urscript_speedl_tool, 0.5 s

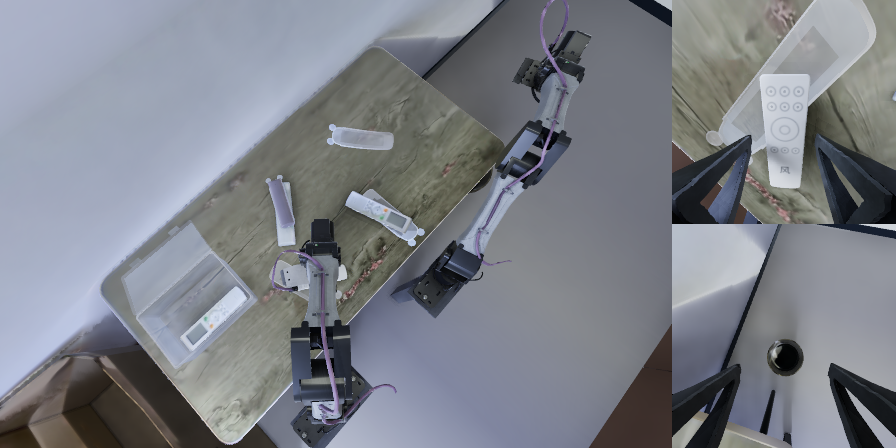R 607 871 689, 29 79 54, 88 0 -47, 88. L -51 956 109, -14 99 -8, -26 5 97, 65. Camera 990, 0 96 27, 100 0 0

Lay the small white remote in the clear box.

speedl(in_tool([0.000, 0.000, 0.000, 0.00, 0.00, 0.00]), a=5) # right
rq_move(6) # right
speedl(in_tool([0.000, 0.001, 0.002, 0.00, 0.00, 0.00]), a=5) # left
rq_move(69) # left
